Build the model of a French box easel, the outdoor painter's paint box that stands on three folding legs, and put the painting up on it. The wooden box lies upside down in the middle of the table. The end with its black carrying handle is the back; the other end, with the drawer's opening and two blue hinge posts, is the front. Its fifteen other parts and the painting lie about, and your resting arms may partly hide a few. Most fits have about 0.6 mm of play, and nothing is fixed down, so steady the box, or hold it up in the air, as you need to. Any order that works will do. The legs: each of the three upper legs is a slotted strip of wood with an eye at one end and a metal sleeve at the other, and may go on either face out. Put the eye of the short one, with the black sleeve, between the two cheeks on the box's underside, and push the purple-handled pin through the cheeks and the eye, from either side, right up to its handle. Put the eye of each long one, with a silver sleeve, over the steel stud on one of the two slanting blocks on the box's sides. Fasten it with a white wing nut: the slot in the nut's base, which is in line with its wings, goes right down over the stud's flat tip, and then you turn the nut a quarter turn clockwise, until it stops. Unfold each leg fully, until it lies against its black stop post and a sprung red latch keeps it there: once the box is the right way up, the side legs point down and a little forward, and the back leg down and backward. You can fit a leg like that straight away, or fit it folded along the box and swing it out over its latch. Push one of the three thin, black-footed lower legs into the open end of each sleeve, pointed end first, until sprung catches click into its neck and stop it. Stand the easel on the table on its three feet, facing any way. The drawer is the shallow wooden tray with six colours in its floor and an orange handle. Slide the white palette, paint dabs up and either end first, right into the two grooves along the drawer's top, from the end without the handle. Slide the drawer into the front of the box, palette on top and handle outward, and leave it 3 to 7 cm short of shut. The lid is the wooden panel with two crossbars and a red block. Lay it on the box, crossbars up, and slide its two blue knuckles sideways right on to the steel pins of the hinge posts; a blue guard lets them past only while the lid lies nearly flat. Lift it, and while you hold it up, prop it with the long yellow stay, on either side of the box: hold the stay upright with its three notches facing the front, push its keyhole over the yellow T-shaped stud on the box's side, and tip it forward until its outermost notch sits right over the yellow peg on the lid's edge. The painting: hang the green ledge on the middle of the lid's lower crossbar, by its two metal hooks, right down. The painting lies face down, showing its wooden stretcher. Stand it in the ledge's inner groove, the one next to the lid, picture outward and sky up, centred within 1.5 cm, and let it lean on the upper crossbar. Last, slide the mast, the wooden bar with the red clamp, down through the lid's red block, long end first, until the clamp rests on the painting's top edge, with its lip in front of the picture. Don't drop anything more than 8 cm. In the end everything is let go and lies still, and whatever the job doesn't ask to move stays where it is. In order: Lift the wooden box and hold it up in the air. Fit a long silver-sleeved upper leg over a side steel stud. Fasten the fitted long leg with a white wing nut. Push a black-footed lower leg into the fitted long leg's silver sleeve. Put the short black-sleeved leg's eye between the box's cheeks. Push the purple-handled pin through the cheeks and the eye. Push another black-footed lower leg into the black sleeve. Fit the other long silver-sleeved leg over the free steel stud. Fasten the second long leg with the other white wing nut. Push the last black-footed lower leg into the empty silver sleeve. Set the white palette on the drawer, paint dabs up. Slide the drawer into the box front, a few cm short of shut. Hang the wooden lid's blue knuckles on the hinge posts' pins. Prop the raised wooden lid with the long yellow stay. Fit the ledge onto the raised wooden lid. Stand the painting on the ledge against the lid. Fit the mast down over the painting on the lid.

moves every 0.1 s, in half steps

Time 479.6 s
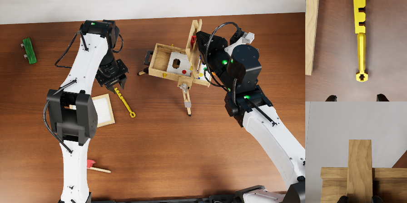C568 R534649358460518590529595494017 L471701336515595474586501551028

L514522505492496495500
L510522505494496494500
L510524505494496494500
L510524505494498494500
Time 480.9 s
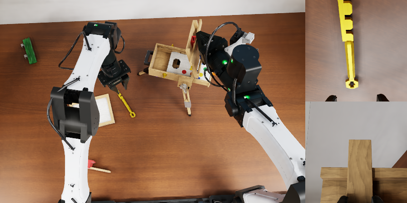C568 R534649358460518590529596494017 L473707338519594472585499553028

L506546475494502502500
L508530473
L509522483
L504522480
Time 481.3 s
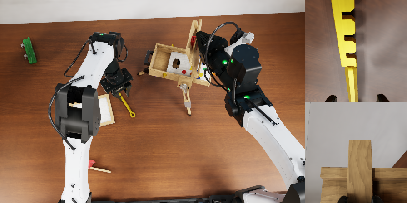C568 R534649358460518590529596494017 L474716335518593469585501553028

L503514482
L503508486
L503494490
L503492492
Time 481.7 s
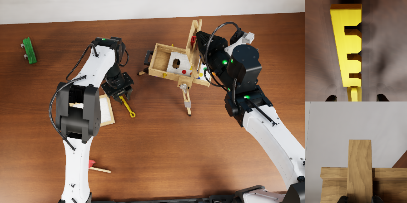C568 R534649358460518590529596494017 L474720334518593468585501553028

L503494492
L503494492
L503494492
L503496492
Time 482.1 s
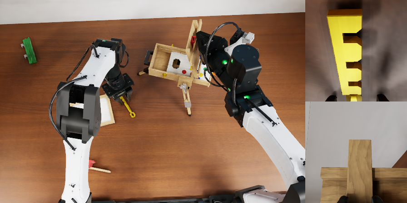C568 R534649358460518590529596494017 L474722334518593469585501553028

L503498492
L503498492
L503498492
L503498490
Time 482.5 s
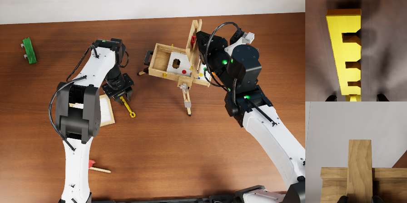C568 R534649358460518590529596494017 L474722334518593470585500553028

L503498490
L503498492
L501498492
L500498494
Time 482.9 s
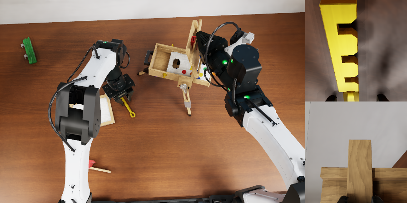C568 R534649358460518590529596494017 L475722333518594470585500552028

L498498496
L498498498
hold
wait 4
L498498502500500500471
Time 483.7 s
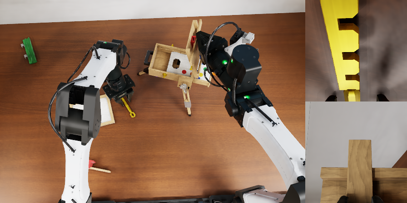C568 R534649358460518590529596494017 L475722333518594470585500552018

L498498502500500500471
L498498502500500500491
L498498502500500500492
L498498502500500500492
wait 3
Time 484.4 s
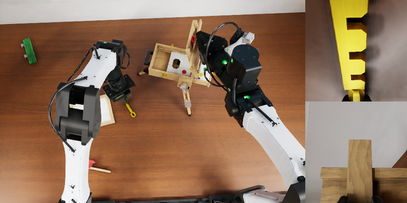C568 R534649358460518590529596494017 L475722332518593469585500552008

L498500504
L498500504
L498500504
L498500504
L498500504
L498500504
hold
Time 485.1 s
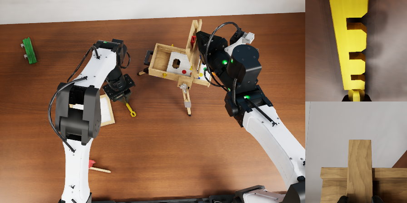C568 R534649358460518590529596494017 L475721333518594470585500552008

hold
hold
hold
L500478498
L500454498
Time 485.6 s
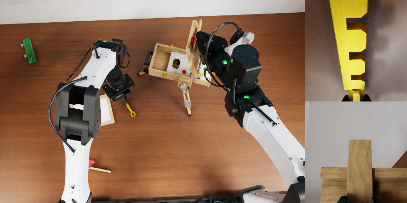C568 R534649358460518590529596494017 L475720332518593468585501552008

L507422510516504499492
L513396519534510499492
L522384520546518501492
L531386514552524502492
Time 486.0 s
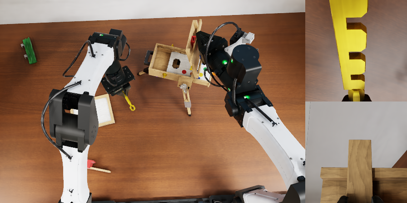C568 R534649358460518590529596494017 L477706335517597483587494549008

L536414499547528506492
L531440490541530511492
L527452488539530513492
L525452486539530513492
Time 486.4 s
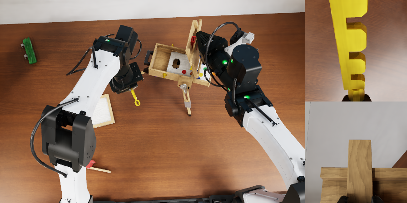C568 R534649358460518590529596494017 L483696336513599504593487534008

L527450486541530513492
L529450486543530513492
L529452484543528515492
L527456484543528515492
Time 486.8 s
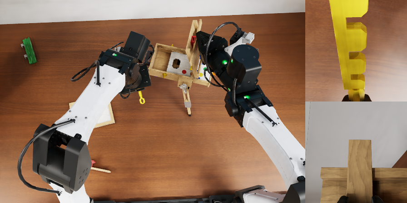C568 R534649358460518590529596494017 L489689335511596526597485517008

L527458482543526515492
L525460480543526515492
L524460478543524515492
L524460478545524515492
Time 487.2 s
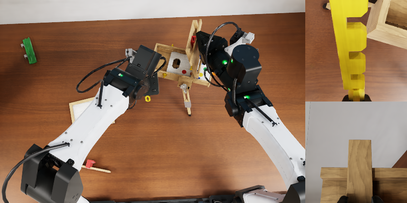C568 R534649358460518590529596494017 L495682334512587548599486501008

L522460476545522513492
L520462474545520513492
L520462472547518512492
L520464470547516512492
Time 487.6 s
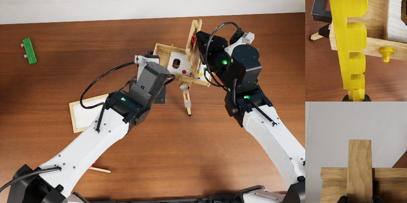C568 R534649358460518590529596494017 L502676331517572567599489487008

L516468469547514510492
L512470471547512510492
L510472475547510510492
L510476479547508508492
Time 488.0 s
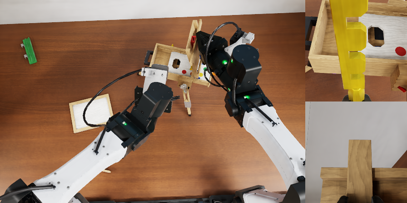C568 R534649358460518590529596494017 L507670329523550583597492478008

L502490498535506509492
L495504508521502512492
L493510517513502511492
L495518518509502511492
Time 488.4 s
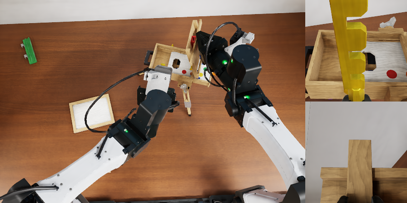C568 R534649358460518590529596494017 L509666331525537589597495475008

L495530516505502512492
L491530515503500510492
L491528515503500508492
L493526515502500506492
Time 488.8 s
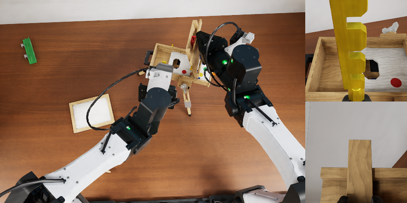C568 R534649358460518590529596494017 L509667334524534591597498475008

L493526513502502506492
L494526506500502506492
L494524500498502506492
L496524498496502506492
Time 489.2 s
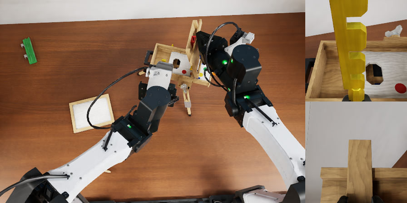C568 R534649358460518590529596494017 L509667335523533591597498476008

L496522498498502506492
L496522498498502506492
L496522498498502506492
L496518498
L496512498
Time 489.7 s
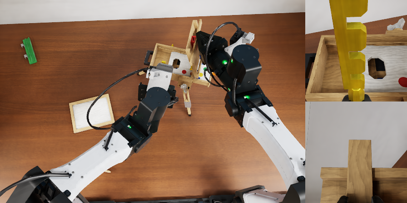C568 R534649358460518590529596494017 L508670335523534591597501476008

L498504498
hold
hold
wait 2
L500500506
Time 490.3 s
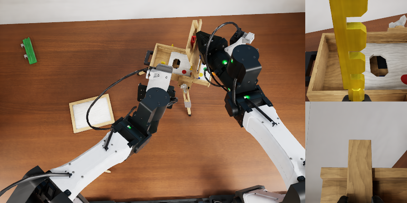C568 R534649358460518590529596494017 L508670335522535591597501476008

L501500512498500498492
L501502512
L505502516496500498492
L509496517
